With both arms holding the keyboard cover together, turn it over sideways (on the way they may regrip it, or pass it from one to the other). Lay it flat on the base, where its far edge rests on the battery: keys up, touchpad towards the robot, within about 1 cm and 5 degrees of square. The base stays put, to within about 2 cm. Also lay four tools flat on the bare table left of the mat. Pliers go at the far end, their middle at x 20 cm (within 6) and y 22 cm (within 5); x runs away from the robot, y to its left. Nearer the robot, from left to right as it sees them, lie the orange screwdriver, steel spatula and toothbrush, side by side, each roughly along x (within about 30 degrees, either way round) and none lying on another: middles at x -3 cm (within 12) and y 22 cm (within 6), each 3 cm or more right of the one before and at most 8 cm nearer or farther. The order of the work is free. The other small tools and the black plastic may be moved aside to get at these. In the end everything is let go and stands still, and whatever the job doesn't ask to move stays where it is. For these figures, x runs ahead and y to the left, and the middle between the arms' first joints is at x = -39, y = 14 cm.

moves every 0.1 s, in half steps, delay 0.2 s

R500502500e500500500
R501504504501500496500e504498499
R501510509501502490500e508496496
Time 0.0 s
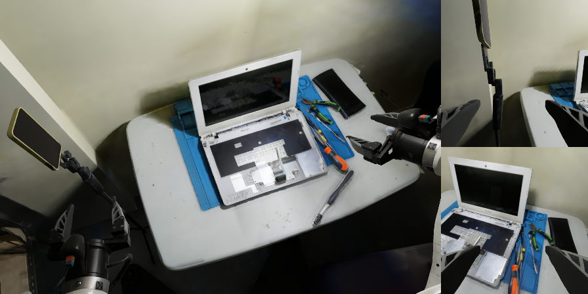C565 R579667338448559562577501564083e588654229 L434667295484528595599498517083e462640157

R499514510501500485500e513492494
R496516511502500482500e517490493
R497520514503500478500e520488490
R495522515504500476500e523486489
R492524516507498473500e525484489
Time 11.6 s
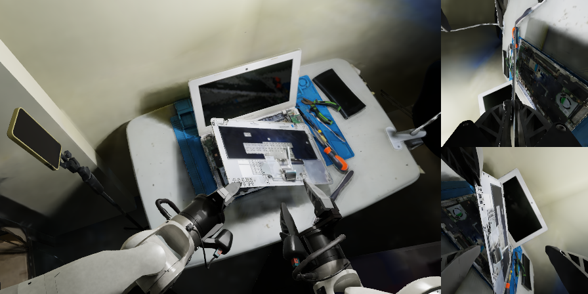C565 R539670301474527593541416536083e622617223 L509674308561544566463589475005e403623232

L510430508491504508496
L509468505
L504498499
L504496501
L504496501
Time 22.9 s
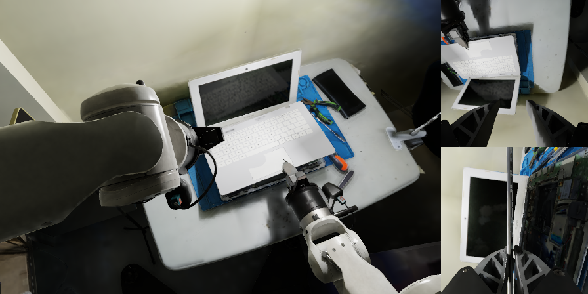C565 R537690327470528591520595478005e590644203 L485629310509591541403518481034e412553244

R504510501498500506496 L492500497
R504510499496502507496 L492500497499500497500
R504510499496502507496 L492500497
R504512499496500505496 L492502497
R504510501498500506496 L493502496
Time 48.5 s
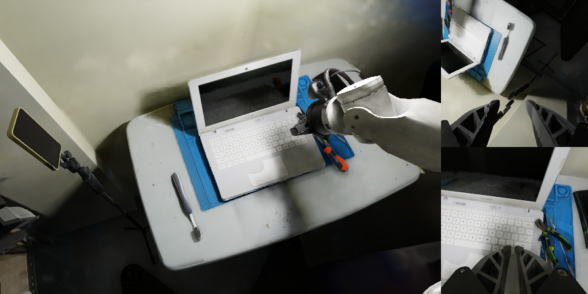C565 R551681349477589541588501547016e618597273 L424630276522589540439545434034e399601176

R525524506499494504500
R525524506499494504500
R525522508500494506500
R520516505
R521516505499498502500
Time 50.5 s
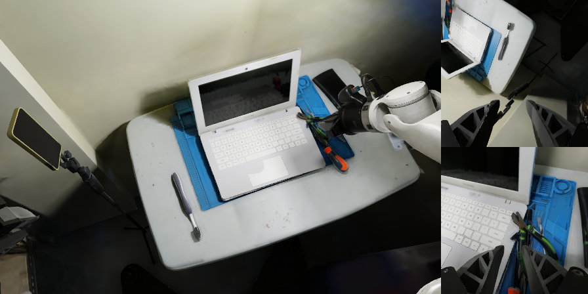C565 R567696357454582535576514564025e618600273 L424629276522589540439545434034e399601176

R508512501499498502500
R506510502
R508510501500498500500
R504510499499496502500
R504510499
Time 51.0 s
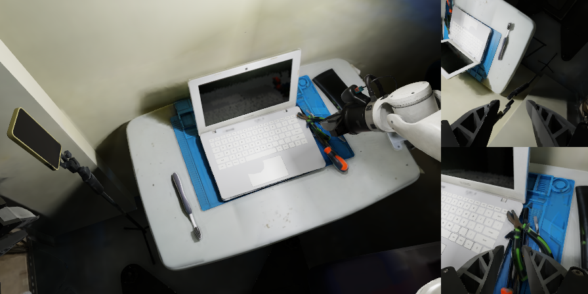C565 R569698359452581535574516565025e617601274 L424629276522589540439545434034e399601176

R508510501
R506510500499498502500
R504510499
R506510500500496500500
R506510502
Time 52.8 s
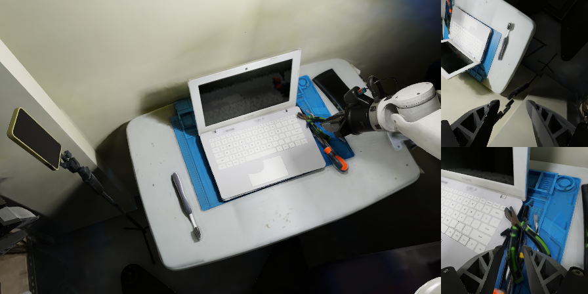C565 R570702359445578531568520570025e615604277 L424629276522589540439545434034e399601176

R504520501
R504524501
R501530498
R502520501
R500512500
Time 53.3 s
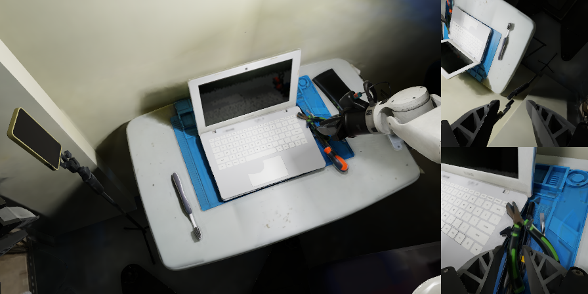C565 R569707360441576528564523573025e611608281 L424629276522589540439545434034e399601176

R499506502
R498504499
hold
R500500500500500500474
R500500500500500500475
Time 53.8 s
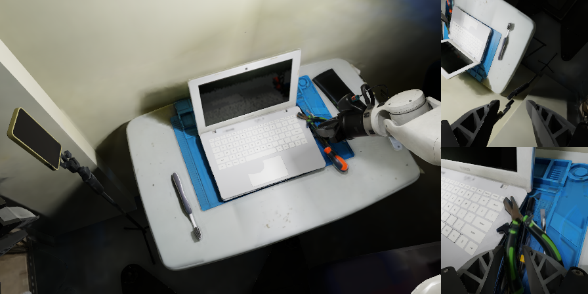C565 R569710360442576528565523573025e609610282 L424629276522589540439545434034e399601176

R500500500500500500485
R500500500500500500485
R500500500500500500485
R505464498
R508428494
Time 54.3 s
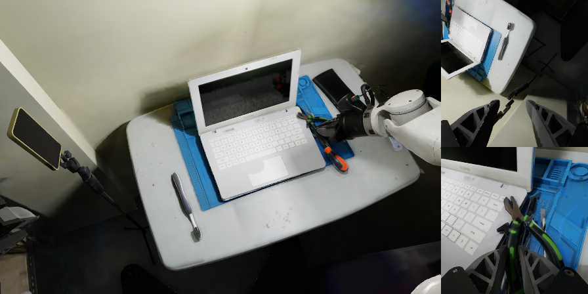C565 R569710360442576528565523573016e610609281 L424629276522589540439545434034e399601176

R471416492501504496490
R423422484502506494490
R393422474503504499490
R399424474503506497490
R403426473501506496490
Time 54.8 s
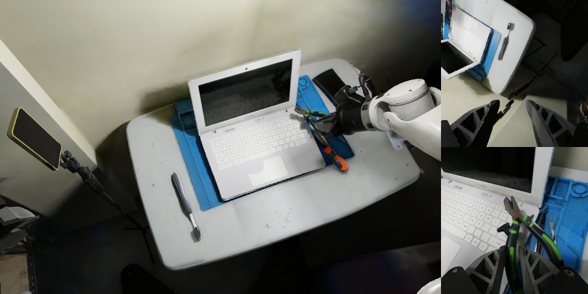C565 R561695356446579530569521570016e616601276 L424629276522589540439545434034e399601176

R401424475501506496490
R405424476501508496490
R403424473501506496490
R402426473502504494490
R401424475502504494490
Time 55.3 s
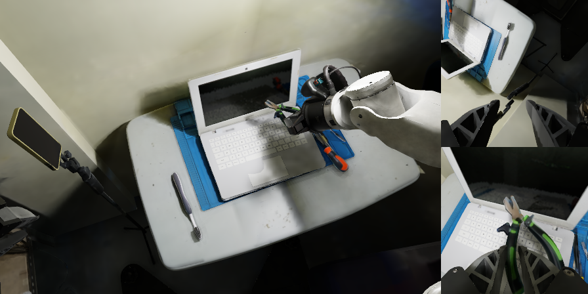C565 R538678349454582534576517563016e617598275 L424629276522589540439545434034e399601176

R403424475503506497490
R404424478503506497490
R441452486
R477478499
R501496504
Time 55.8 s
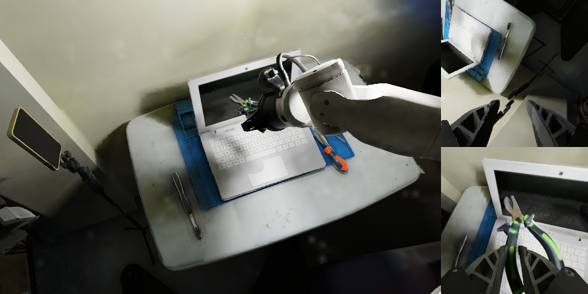C565 R515662342461585536581513557016e610598284 L424629276522589540439545434034e399601176

R499496502
R499496502
R499496502
R499496502
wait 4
R496504501e496502505
R482516502496502501490e484506516
R461538502491502501490e466512533
R445558500487504500490e447516545
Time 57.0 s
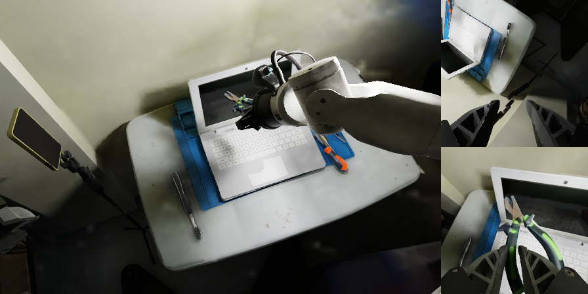C565 R513661342460584537581513558016e608599287 L424629276522589540439545434034e399601176

R432572496484504499490e429520552
R420584494482506496490e413522557
R415594490486508491490e397522556
R412598485489506488490e384520549
R413598481490506486490e375518540
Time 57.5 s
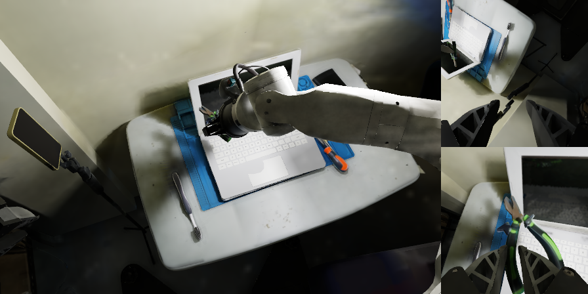C565 R495677342462588528583519551016e591603298 L424629276522589540439545434034e399601176

R417592482497508484490e368516529
R420582486504508482490e364512515
R424570487508506482490e364508502
R427554492512506483490e370504492
R431536498515506486490e380502480
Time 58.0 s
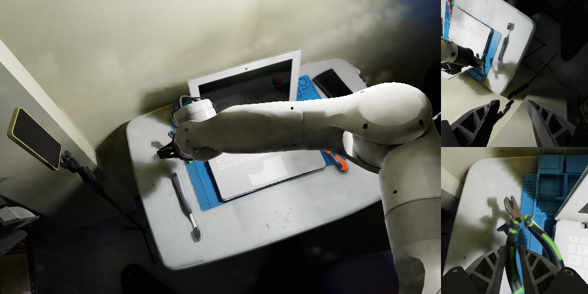C565 R472699337475593527589511545016e558607306 L424629276522589540439545434034e399601176

R436522502518504489490e395500475
R444510504520504492490e410498472
R450500504518504496490e427498471
R463496504514502496490e447498476
R480498504508502496490e469498485
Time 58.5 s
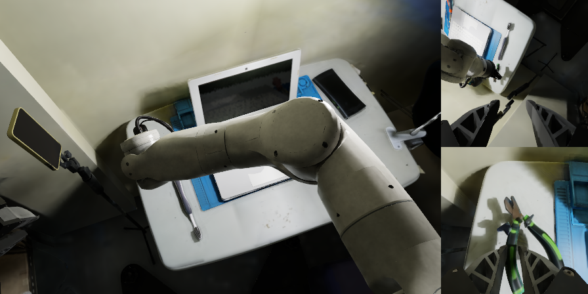C565 R454706335485590541591497541016e531607301 L424629276522589540439545434034e399601176

R494498504e487500494
R501500504
hold
hold
hold
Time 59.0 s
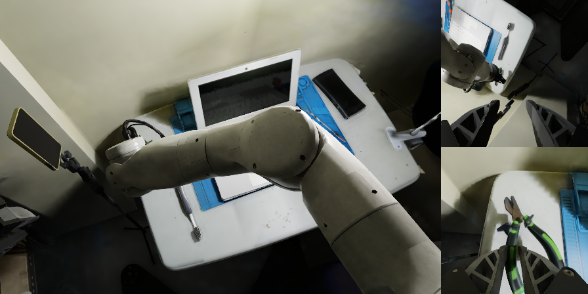C565 R450705335487588545592493539016e524607298 L424629276522589540439545434034e399601176

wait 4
R496504511
R495508521
R495510528
R493510527
R493510527
R493510527
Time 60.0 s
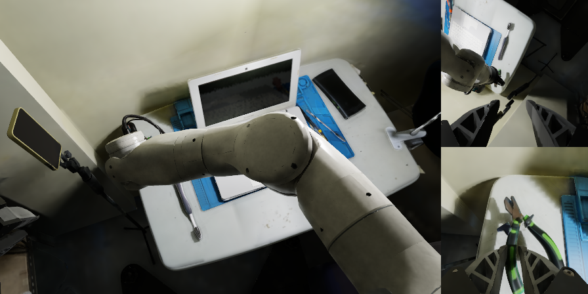C565 R449707340487588545592493540016e522609296 L424629276522589540439545434034e399601176

R495510528
R495510528
R499518516
R500526506
R501530498
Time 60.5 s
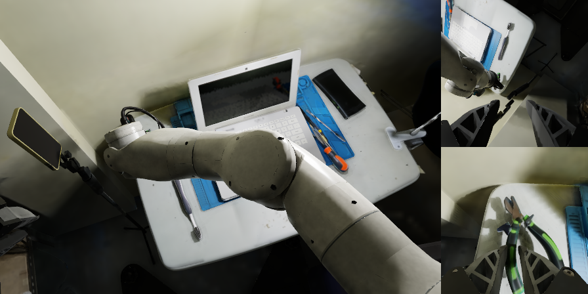C565 R447710346487588546592493540016e518613291 L424629276522589540439545434034e399601176

R503520499
R502508501500500500519
R499502502500500500519
R500502500500500500514
Re507504504
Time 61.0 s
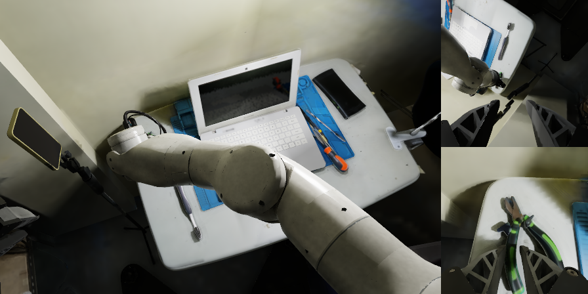C565 R447714347487588546592493539026e516617288 L424629276522589540439545434034e399601176

hold
R501504496
hold
R503464497
R504428493
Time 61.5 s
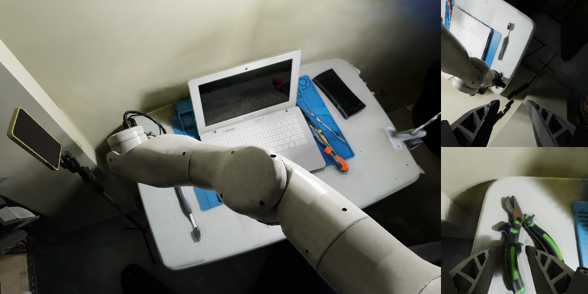C565 R447714346487588546592493539033e517616289 L424629276522589540439545434034e399601176

R532414494497494501509
R564426486493488502509
R582430488494490500500
R576428481493488502500
R574430481493488502500
